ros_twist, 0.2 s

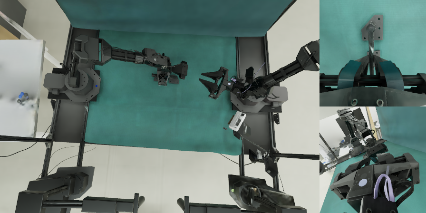R 19 -173 204, 34 94 -1, 94 -34 0, 23. L 77 8 45, 6 -5 -100, -100 6 -7, 8. Camera -313 13 1048, 21 1 -98, 6 -100 0

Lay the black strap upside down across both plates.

right_twist: {linear: {x: 0.000, y: 0.000, z: 0.000}, angular: {x: 0.00, y: 0.00, z: 0.00}}
right_gripper: {position: 0.022}
left_twist: {linear: {x: 0.000, y: 0.001, z: -0.030}, angular: {x: 0.15, y: 0.10, z: 0.02}}
left_gripper: {position: 0.000}
